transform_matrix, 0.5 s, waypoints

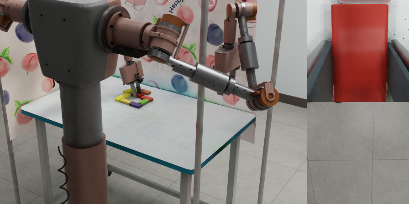R 260 -488 325, -1 -1 -100, 100 -2 -1, 78. L 593 174 21, -1 -29 -96, -100 3 0, 29. Camera -1244 -1203 1015, 75 52 -41, 57 -82 0
right matrix: 0.018 1.000 -0.008 0.260 1.000 -0.018 -0.006 -0.488 -0.006 -0.008 -1.000 0.325; gripper: 0.078
left matrix: -0.025 -1.000 -0.009 0.593 -0.958 0.026 -0.286 0.174 0.287 0.001 -0.958 0.021; gripper: 0.029

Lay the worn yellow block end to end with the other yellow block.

right matrix: 0.018 1.000 -0.009 0.260 1.000 -0.018 -0.007 -0.488 -0.007 -0.009 -1.000 0.325
left matrix: -0.025 -1.000 -0.009 0.593 -0.958 0.026 -0.286 0.173 0.287 0.002 -0.958 0.025; gripper: 0.044
